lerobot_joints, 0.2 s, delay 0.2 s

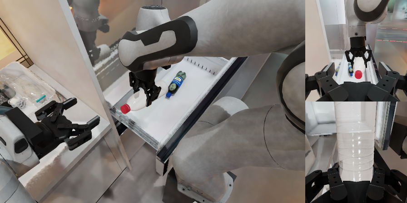R joints -3 -31 -19 -165 7 126 26, 288 -306 460, -6 30 -95, -99 7 9, 52. L joints -31 -29 4 -159 -94 122 82, 304 -103 632, 0 -96 -27, -100 0 0, 85. Camera -10 -4 1098, 34 -42 -84, -78 -62 -1
{"right_j1.pos": -3.0, "right_j2.pos": -31.1, "right_j3.pos": -19.1, "right_j4.pos": -164.7, "right_j5.pos": 6.9, "right_j6.pos": 125.7, "right_j7.pos": 26.1, "right_grip.pos": 61, "left_j1.pos": -31.2, "left_j2.pos": -29.5, "left_j3.pos": 3.7, "left_j4.pos": -159.1, "left_j5.pos": -94.3, "left_j6.pos": 122.2, "left_j7.pos": 82.5, "left_grip.pos": 100}

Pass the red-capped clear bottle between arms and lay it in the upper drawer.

{"right_j1.pos": -5.6, "right_j2.pos": -18.0, "right_j3.pos": -15.9, "right_j4.pos": -164.7, "right_j5.pos": -0.9, "right_j6.pos": 137.7, "right_j7.pos": 31.2, "right_grip.pos": 14, "left_j1.pos": -30.1, "left_j2.pos": -34.8, "left_j3.pos": 4.4, "left_j4.pos": -161.8, "left_j5.pos": -91.9, "left_j6.pos": 121.6, "left_j7.pos": 79.5, "left_grip.pos": 100}
